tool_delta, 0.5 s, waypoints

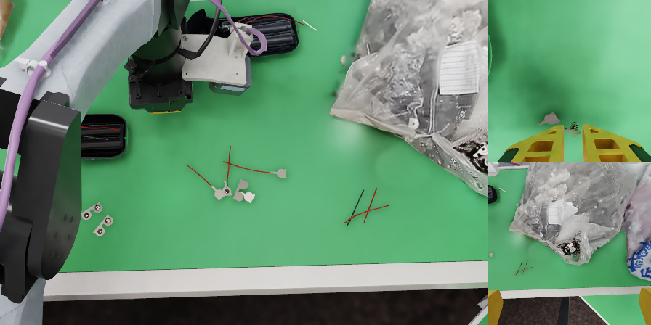R 272 548 266, -1 89 46, 100 0 0, 93. L -102 824 373, -1 100 0, 7 0 -100, 9. Camera 856, -1 94 33, 100 1 0

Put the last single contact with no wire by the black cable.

R500500500 L502503510498499502515
